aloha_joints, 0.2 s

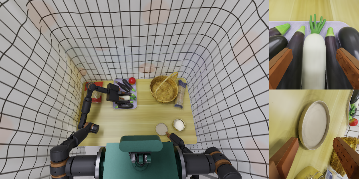R joints 51 -100 -83 -145 -138 -62 32, 169 -233 45, 63 48 -61, 49 36 79, 39. L joints -130 -95 104 -86 132 -95 -119, 494 122 79, 1 -74 -67, -100 -2 0, 49. Camera 68 19 1155, 41 0 -91, -1 -100 -1
[-2.266, -1.663, 1.817, -1.501, 2.310, -1.662, -2.083, 0.68, 0.889, -1.742, -1.457, -2.535, -2.416, -1.075, 0.555, 0.54]

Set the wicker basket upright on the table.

[-2.266, -1.663, 1.817, -1.501, 2.310, -1.662, -2.083, 0.68, 0.834, -1.696, -1.441, -2.552, -2.330, -1.009, 0.530, 0.55]
